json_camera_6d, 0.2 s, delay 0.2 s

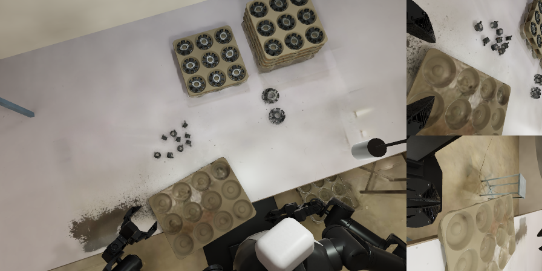R 312 410 1348, -80 36 48, -31 -93 18, 3. L -249 362 1273, 45 -39 80, 76 64 -12, 92. Camera 1464, 0 -19 -98
{"right": {"position": [0.312, 0.410, 1.348], "rotation": [-0.516, 0.012, -0.857, -0.315, -0.932, 0.177], "gripper": 0.003}, "left": {"position": [-0.249, 0.362, 1.273], "rotation": [0.464, -0.669, -0.581, 0.763, 0.635, -0.121], "gripper": 0.092}}

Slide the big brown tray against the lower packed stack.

{"right": {"position": [0.312, 0.410, 1.348], "rotation": [-0.515, 0.012, -0.857, -0.316, -0.932, 0.177], "gripper": 0.002}, "left": {"position": [-0.251, 0.353, 1.297], "rotation": [0.632, -0.557, -0.539, 0.569, 0.805, -0.166], "gripper": 0.092}}
